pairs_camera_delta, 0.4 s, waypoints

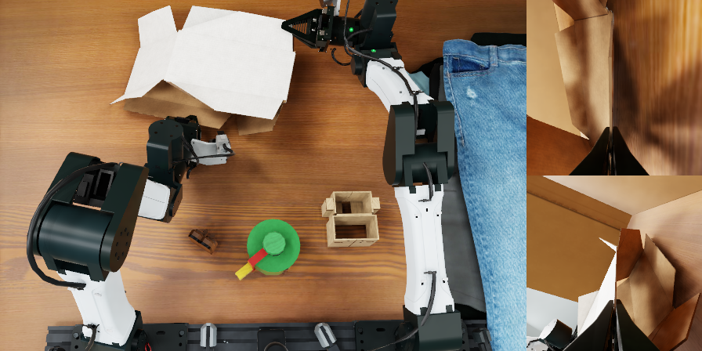R 47 -302 898, -99 -12 4, 5 -3 100, 2. L -149 -115 924, 14 -66 74, -12 73 68, 3. Camera 866, 2 -32 -95

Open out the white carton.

R: position x=-30 y=-24 z=-55 rotation rx=+3.7 ry=-0.3 rz=+2.2 grip=-2 | L: position x=+15 y=-6 z=-14 rotation rx=+2.4 ry=+1.1 rz=+0.6 grip=-3
